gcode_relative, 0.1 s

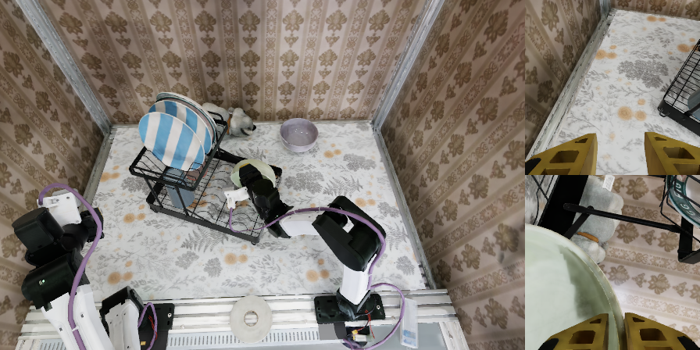R 404 -9 163, 92 36 -13, 5 21 98, 8. L 197 385 270, 80 25 -55, 30 -95 0, 30. Camera -136 -34 924, 56 -3 -83, -4 -100 1

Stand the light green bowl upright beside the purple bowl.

T1 G91 G1 X-1.1 Y-0.9 Z-0.2 A-0.6 B-1.2 C-0.2 S0.0
T2 G91 G1 X0.0 Y0.0 Z0.0 A0.0 B0.0 C0.0 S29.8
